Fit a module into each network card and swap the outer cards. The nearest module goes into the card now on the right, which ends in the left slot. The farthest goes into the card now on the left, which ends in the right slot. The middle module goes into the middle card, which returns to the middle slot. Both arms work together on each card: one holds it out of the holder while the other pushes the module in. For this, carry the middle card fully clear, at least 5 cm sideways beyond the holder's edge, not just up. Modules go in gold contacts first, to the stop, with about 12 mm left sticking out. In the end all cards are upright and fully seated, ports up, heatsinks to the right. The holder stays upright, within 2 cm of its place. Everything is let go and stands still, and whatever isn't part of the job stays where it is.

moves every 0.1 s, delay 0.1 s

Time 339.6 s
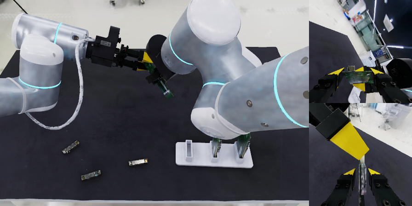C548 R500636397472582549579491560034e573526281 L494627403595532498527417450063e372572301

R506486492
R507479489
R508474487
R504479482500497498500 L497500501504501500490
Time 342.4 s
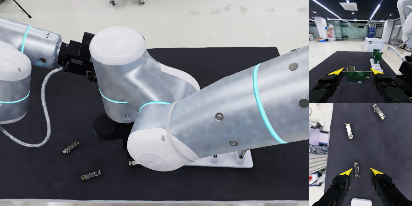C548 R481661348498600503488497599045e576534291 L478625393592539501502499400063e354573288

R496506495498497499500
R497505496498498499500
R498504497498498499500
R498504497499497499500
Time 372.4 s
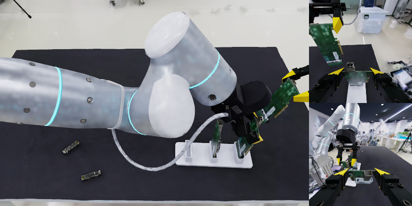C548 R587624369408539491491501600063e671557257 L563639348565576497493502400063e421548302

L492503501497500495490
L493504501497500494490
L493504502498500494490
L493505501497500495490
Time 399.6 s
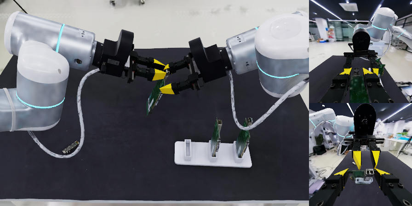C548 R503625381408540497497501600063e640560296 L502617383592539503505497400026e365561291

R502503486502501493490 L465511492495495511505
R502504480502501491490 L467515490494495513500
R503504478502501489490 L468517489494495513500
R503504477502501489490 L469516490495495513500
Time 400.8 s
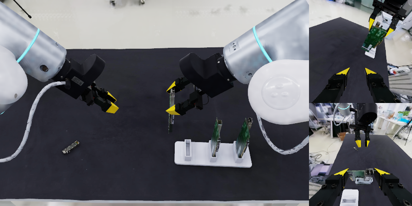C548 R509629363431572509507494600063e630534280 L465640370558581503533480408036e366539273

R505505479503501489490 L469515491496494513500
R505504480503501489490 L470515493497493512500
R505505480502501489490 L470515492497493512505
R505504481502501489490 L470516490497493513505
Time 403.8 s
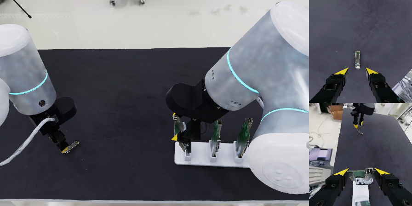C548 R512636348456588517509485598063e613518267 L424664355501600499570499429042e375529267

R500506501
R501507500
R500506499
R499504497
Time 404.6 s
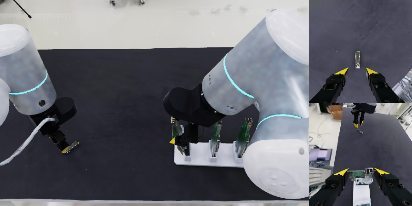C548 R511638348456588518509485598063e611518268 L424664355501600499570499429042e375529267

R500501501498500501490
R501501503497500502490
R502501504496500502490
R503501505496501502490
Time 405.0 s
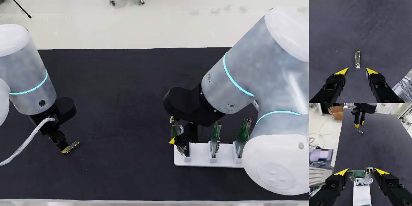C548 R511639348455588514508488599063e613520270 L424664355501600499570499429042e375529267

R503500505496501502490
R502501505496500501490
R502501505496500501490
R502501506496501502490
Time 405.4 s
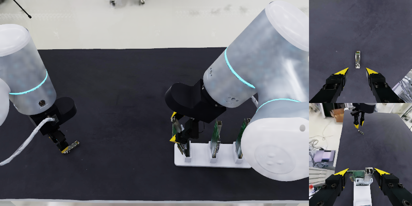C548 R511639349454588510508493599063e616522272 L424664355501600499570499429042e375529267

R504500505498501503490
R506500503499500504490
R507501501499500504490
R507501501499500504490
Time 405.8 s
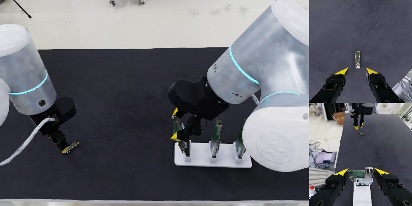C548 R512638350450586508509495600063e620524274 L424664355501600499570499429042e375529267

R506501501499500505490
R506501501499501505490
R507501501499501504490
R507501500499500504490
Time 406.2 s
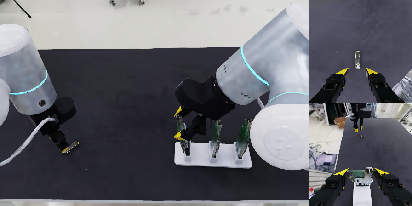C548 R514638351445583508508496600063e625527274 L424664355501600499570499429042e375529267

R507501500499500505490
R507501501499500505490
R508501501499500505490
R508501502499500506490
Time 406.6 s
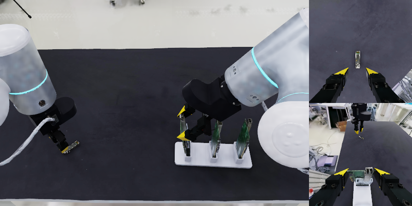C548 R516639351440580507508497600063e630529275 L424664355501600499570499429042e375529267

R508501502499501506490
R508501502498501505490
R508502502499500505490
R507502504499501506490
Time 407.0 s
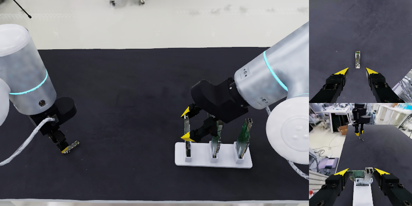C548 R518639351434575506507499600063e635533275 L424664355501600499570499429042e375529267

R508503504499501506490
R507502504499501506490
R505503504499501504490
R504504503
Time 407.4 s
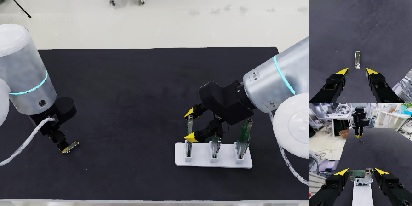C548 R520641351430571505508501600063e639536277 L424664355501600499570499429042e375529267

R502505502
R501505501
R501506500
R501504500
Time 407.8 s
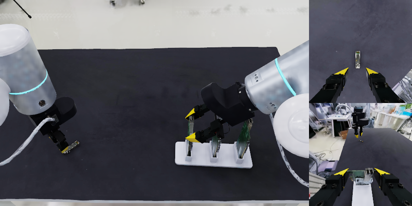C548 R521642352429570505508500600063e640538277 L424664355501600499570499429042e375529267

R500503500
R500502500
R501502500
R501502500
R501502500
R501502500
R501502500
R501502500499500501505
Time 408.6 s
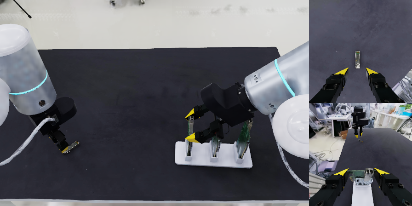C548 R521642352429570505508500600063e640538278 L424664355501600499570499429042e375529267

R501502500
R501501500500500500518
R501501499500500500518
R503498499500500500515
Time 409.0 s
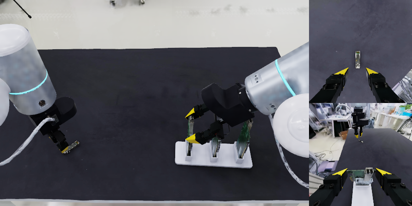C548 R521643352429570505508501600079e640538277 L424664355501600499570499429042e375529267

R505494500500500500505
R512486500
R519480500
R525476502
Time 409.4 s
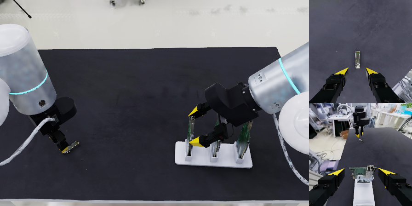C548 R525640350429571503507502600083e644538273 L424664355501600499570499429042e375529267

R529477502
R532481501
R534484501
R533488501
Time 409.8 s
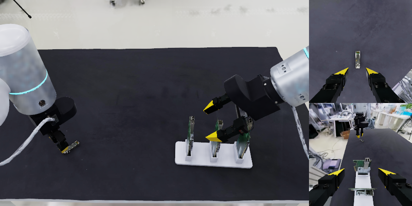C548 R537634349429571503507502600083e652537263 L424664355501600499570499429042e375529267

R529490502501502500500
R524492501
R514494501
R512496501
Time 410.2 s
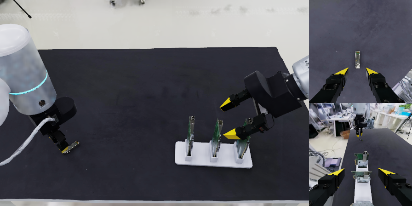C548 R544632350429571505508501600083e656538256 L424664355501600499570499429042e375529267

R512497499
R512497500
R510497501
R509497501
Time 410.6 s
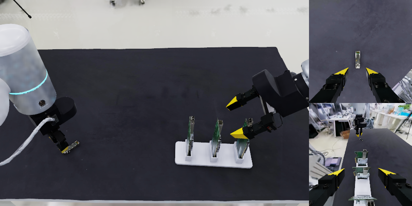C548 R548631349429571505508501600083e658538253 L424664355501600499570499429042e375529267

R508497501
R508497501
R508497501
R507497501
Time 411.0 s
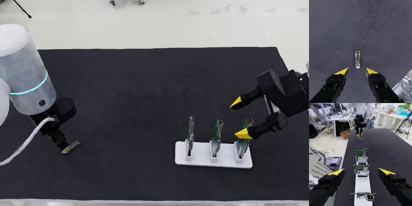C548 R550631348429571505508501600083e659538252 L424664355501600499570499429042e375529267

R504498502
R502498502
R502499502
R502499501
R501499501
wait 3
R491509501500500499500 L498510498500500501491
R481519502 L497519497500500501491
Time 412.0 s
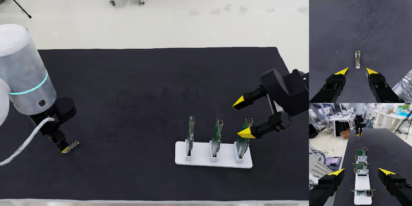C548 R551630350429571507509500600083e658538253 L424665356500600500570500429039e375530268

R475526497499499499495 L496523495499500500491
R475527494499498499495 L496523493498500500495
R479523495499498499494 L497519495
R481520495 L498516496
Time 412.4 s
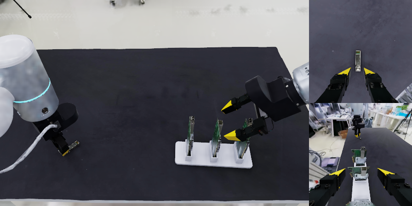C548 R543639351430571507509500600078e654538261 L423672355500600500570500429030e376531271

R486513496 L498511497
R491509496 L498508497
R495504498499499499470 L498505498500499500470
R497502498500499499470 L498503498500499500470
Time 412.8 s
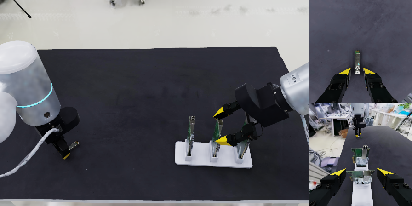C548 R540642350430571505509501600064e652539265 L423674355500600499570499429016e376533273

R498500499500499500483 L498503498499500500484
R498500499500500500484 L498502498499500500488
R498499499500500500484 L498502498499500500488
R498500498500499500484 L498502498499500500488
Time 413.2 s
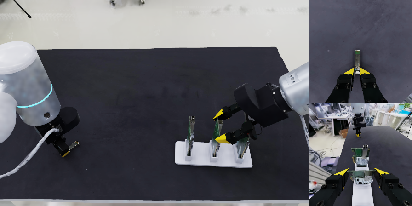C548 R540642350430571506509501600063e652539265 L423674355500600499570499429012e376533273

R499496500 L498499498
R499491503 L498495498
R500487505 L499491499
R500484505 L501487501
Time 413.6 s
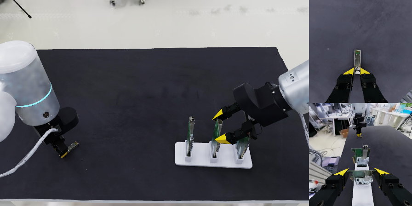C548 R539641350430572504507501600063e652538265 L422673354500600498570499429012e376532272

R500482504 L501481501
R499482504 L501477502
R499480503 L502475503
R500479502 L502475503
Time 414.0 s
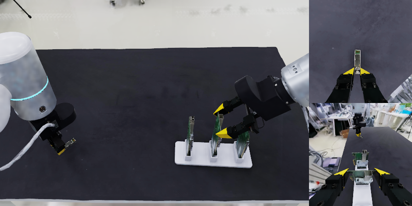C548 R539636351430572504508502600063e652538262 L422667353500600497570498429012e375530268

R500484503 L502483503
R500491503 L501491504
R500497501 L501497502
R500498500 L501498501
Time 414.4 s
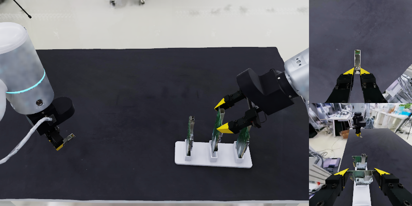C548 R539632351430571505508501600063e653537260 L423663354500600498570499429012e374529265

R499498500 L501498501
L501498501
L500498501
hold
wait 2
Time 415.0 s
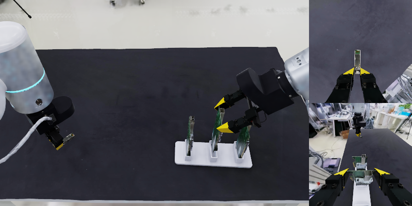C548 R539632351430571505508501600063e653537261 L423663354500600498570499429012e374529265

hold
R500500504 L504497502500496499490
R499499508500500501490 L507494504499492497490
R497499514500500502490 L512489508499487495490
R497499518500500503490 L515486511498483493490
R497500520499499503490 L516485511498483492490
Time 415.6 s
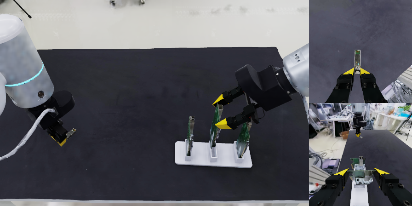C548 R538631355428570505507500600063e652538263 L428658356508600497582492443012e374529265

R497500521499499503490 L516486511498483493490
R496500522500500503490 L515487510497483493490
R495500521500500503490 L515486511497483492490
R494501519499500504490 L515486511497482493490
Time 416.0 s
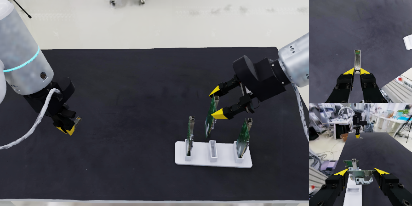C548 R536630362425567504505500600063e650540268 L435652361520598497592480466012e374529266

R493500519499500504490 L515487511497482493490
R492500518500499503490 L516486511496483492490
R490500518500499503490 L517486511495483492490
R488500516499500504490 L516487511495483493490
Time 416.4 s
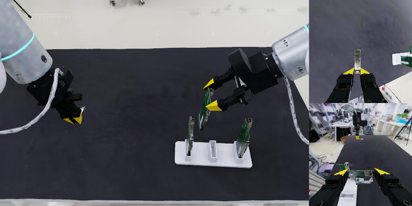C548 R533629369422563503504500600063e648542274 L442645365532595498594468493012e375529266

R487501515499500504490 L516488510494484493490
R486501513500499503490 L516487510494484493490
R485500513500499503490 L516487510493484493490
R483500511499499503490 L516487511493484492490
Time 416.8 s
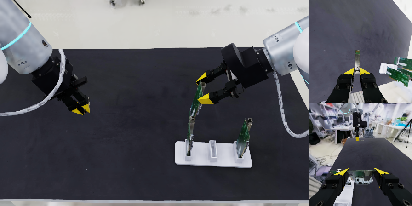C548 R527628374419559502503501600063e645544280 L449639369542591498589459520012e375529268

R483500511499499503490 L516487511492484492490
R483501510500499504490 L516488510492485492490
R483501509500499504490 L516488510491485493490
R483501508499499503490 L516488510491485493490
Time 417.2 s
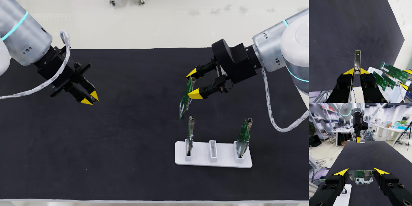C548 R521627377417555501502501600063e642547285 L456632373553585499576453546012e376530269

R482500509500499503490 L517487511491486492490
R482500509500499503490 L517487511490486492490
R482501508499499503490 L516488511489486493490
R483501508499499503490 L517488510489486493490
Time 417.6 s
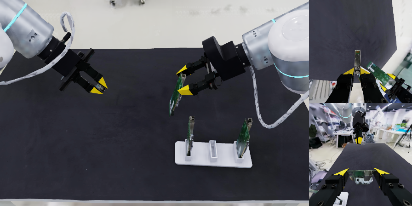C548 R514626380415552500501501600063e639550290 L463626377563578499558454567012e377531271

R482501508500499504490 L517488510489487492490
R482501508500499504490 L518487510489487492490
R482501508499500503490 L517488510488487492490
R483500509499500503490 L517488510487488492490
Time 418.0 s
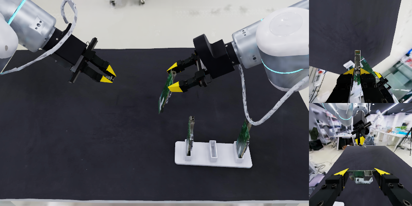C548 R507626383412548499499501600063e636553294 L471619381572570500537461584012e379532274

R482500508500499503490 L517488510487488493490
R482500508500499503490 L517488511487489493490
R482501508499499503490 L518487510487489492490
R482501508500499504490 L519487510486490492490
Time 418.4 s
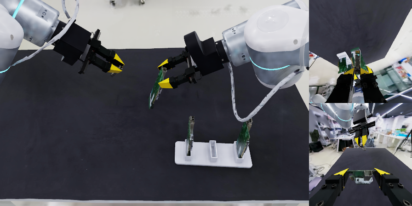C548 R500625386411545498498501600063e632556299 L477612386579561501517477596012e381533276

R482501509500499504490 L518488510486490492490
R482501508499499503490 L517488511486490492490
R482501508499499503490 L517488510485491492490
R489501505 L517488511485491492490
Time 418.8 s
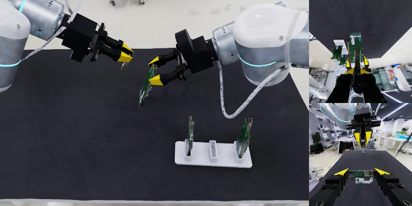C548 R494624389409541497497500600063e629559302 L484606390586551501501497600012e383534279

R496502503 L518488511485491492490
R500502502 L520490510485491493490
R501502502 L522490510485491493490
R501502501 L524496507490494494490
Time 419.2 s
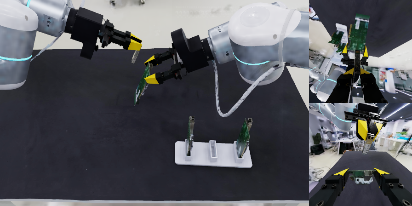C548 R492624390408540496496501600063e627560304 L491600395591541503487521597012e385535283

R501502501 L524501503495498497490
L522505500496499498490
L517505501497499499490
L511504500
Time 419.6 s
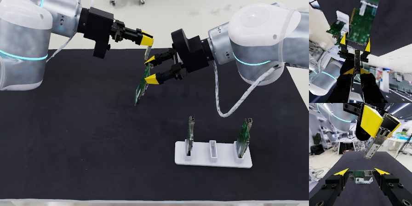C548 R493624390408540496497501600063e627560304 L499600396592538504485527595012e388537286

L507506499
L504507501
L504508500
L503509500
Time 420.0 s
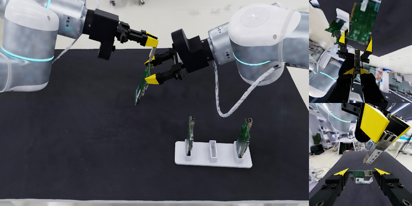C548 R493624390408540496497501600063e627560304 L501601396592538504485527595012e389537287

L502509500
L502510500
L502510499
L502508499
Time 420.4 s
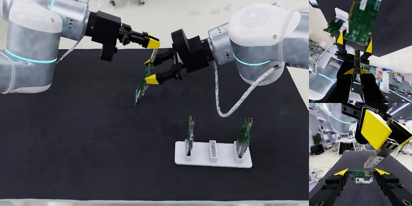C548 R493624390408540496497501600063e627560304 L502603396592538504485526595012e390538287

L500506499
L499505500
L499504500
L499504500
L499504500
L500504500
